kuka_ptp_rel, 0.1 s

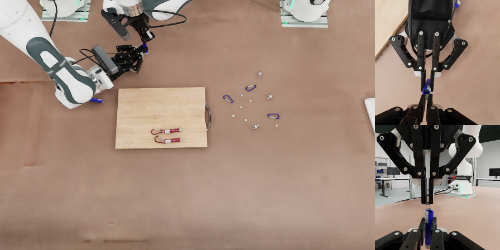R joints 2 43 17 -125 64 95 -164, 256 -146 87, -63 77 1, 77 63 -1, 13. L joints -47 42 -29 -82 20 115 -31, 246 -137 133, -3 3 -100, -77 -64 0, 7. Camera 872 23 1030, -32 0 -95, -1 100 0

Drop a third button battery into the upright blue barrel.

R: GRIP(0.0)
L: PTP_REL {A1 -0.01, A2 -0.03, A3 0.00, A4 -0.05, A5 -0.01, A6 0.01, A7 -0.02}
L: GRIP(0.0)
